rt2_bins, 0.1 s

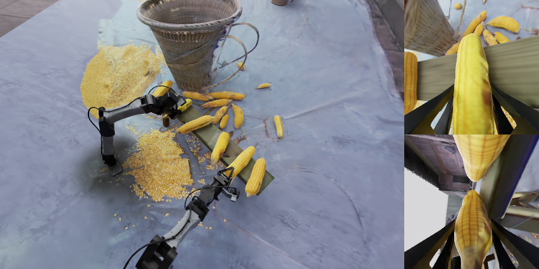R 490 -217 275, 99 17 1, 2 -9 -100, 57. L 491 274 273, 66 28 -70, 8 -95 -30, 58. Camera 189 -399 1102, 32 44 -84, 81 -58 0

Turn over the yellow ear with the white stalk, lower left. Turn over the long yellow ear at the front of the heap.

0 123 127 128 129 128 129 8 126 126 131 131 128 128 62
